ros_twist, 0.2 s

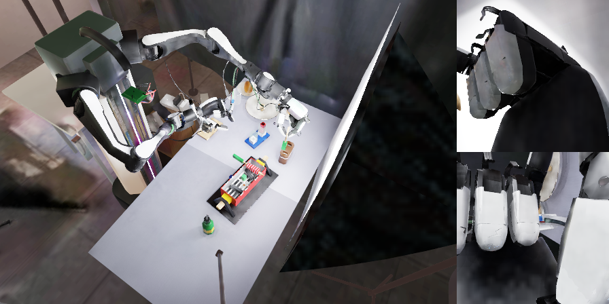R 377 183 139, 73 12 -67, -11 -95 -28, 29, tips 33 97 72, 35 42 77, 22 74 4, 40 70 -7, 51 71 -24. L 643 207 199, 17 -94 -30, 98 18 -1, 5, tips 36 -85 79, 35 -52 79, 20 -70 21, 33 -71 6, 48 -69 -7. Camera 799 -554 1161, -28 49 -83, 87 50 0

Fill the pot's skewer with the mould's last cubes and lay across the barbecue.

right_twist: {linear: {x: 0.000, y: 0.000, z: 0.000}, angular: {x: 0.00, y: 0.00, z: 0.00}}
right_gripper: {position: 0.036}
right_thumb: {thumb_x: 0.000, thumb_y: 0.000, thumb_z: 0.000}
right_index: {index_x: 0.000, index_y: 0.000, index_z: 0.000}
right_middle: {middle_x: 0.000, middle_y: 0.000, middle_z: 0.000}
right_ring: {ring_x: 0.000, ring_y: 0.000, ring_z: 0.000}
right_little: {little_x: 0.000, little_y: 0.000, little_z: 0.000}
left_twist: {linear: {x: -0.087, y: -0.060, z: -0.022}, angular: {x: 0.20, y: 0.32, z: 0.25}}
left_gripper: {position: 0.000}
left_thumb: {thumb_x: 0.000, thumb_y: 0.000, thumb_z: 0.000}
left_index: {index_x: 0.000, index_y: 0.000, index_z: 0.000}
left_middle: {middle_x: 0.000, middle_y: 0.000, middle_z: 0.000}
left_ring: {ring_x: 0.000, ring_y: 0.000, ring_z: 0.000}
left_little: {little_x: 0.000, little_y: 0.000, little_z: 0.000}
